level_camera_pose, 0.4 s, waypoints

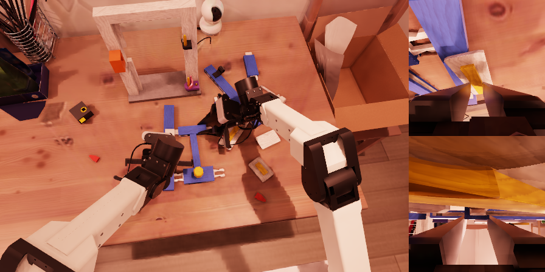R -4 731 350, -85 53 -8, 10 1 -100, 28. L -123 713 258, -12 79 60, -99 -14 0, 18. Camera 752, 0 91 40, 100 0 0
R499683337415553492510501400028 L469678314488579560401486500018

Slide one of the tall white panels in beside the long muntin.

R496685332416552486514496401000 L469678314501579561401494509003
